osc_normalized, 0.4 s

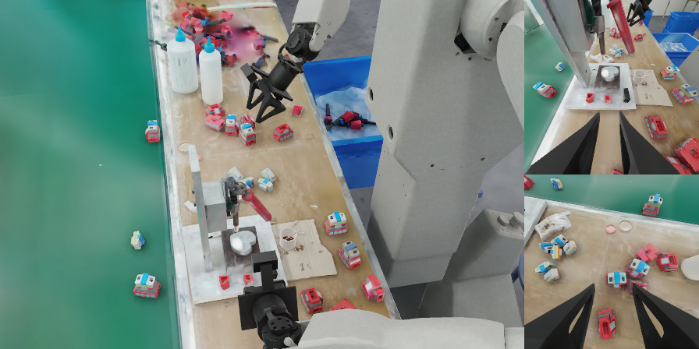R 334 -313 93, 60 15 -78, 22 -98 -1, 55. L 414 218 105, 2 -87 -49, -100 -2 0, 29. Camera 523 835 1027, -13 -70 -71, -98 18 0

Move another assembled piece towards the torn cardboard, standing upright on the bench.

[0.021, 0.000, -0.073, -0.004, 0.009, 0.004, -0.24, 0.000, 0.000, 0.000, 0.000, 0.000, 0.000, 0.36]
